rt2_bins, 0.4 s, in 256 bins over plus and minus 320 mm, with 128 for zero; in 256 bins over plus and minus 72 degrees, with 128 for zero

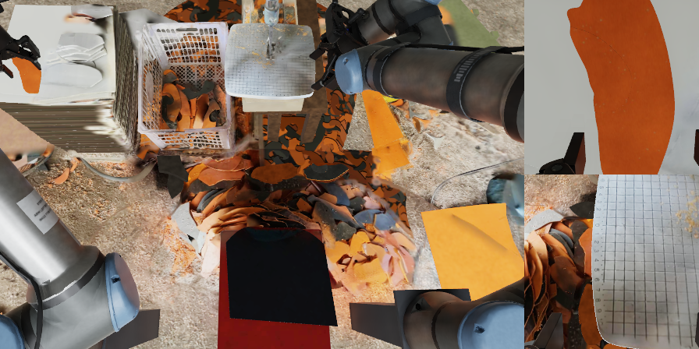R 605 -158 58, 1 56 -83, 100 -3 0, 87. L 700 646 -38, 0 0 -100, 34 -94 0, 72. Camera 74 -9 758, 35 -2 -94, -2 -100 1

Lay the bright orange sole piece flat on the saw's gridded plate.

0 128 128 128 128 128 128 1 128 128 129 128 128 128 46
